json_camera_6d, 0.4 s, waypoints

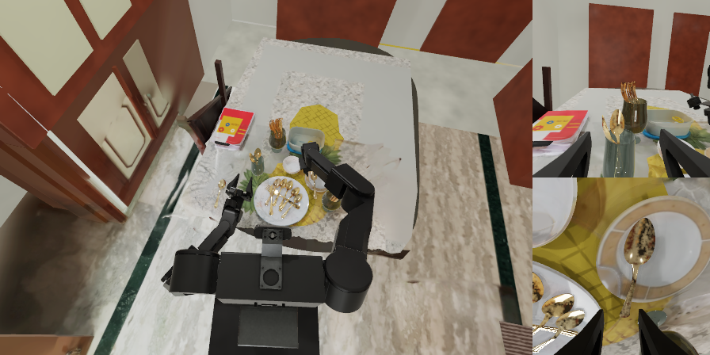R 213 -17 1343, 14 61 78, 99 -15 -6, 28. L -93 1 1205, 30 -92 25, 95 25 -21, 56. Camera 1248, 1 -49 -87
{"right": {"position": [0.213, -0.017, 1.343], "rotation": [-0.082, -0.774, 0.628, 0.986, -0.154, -0.061], "gripper": 0.028}, "left": {"position": [-0.093, 0.001, 1.205], "rotation": [-0.135, -0.304, -0.943, 0.945, 0.245, -0.214], "gripper": 0.056}}

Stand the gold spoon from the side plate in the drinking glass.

{"right": {"position": [0.226, -0.014, 1.343], "rotation": [-0.056, -0.757, 0.651, 0.984, -0.151, -0.091], "gripper": 0.028}, "left": {"position": [-0.092, 0.001, 1.205], "rotation": [-0.136, -0.303, -0.943, 0.945, 0.245, -0.215], "gripper": 0.056}}
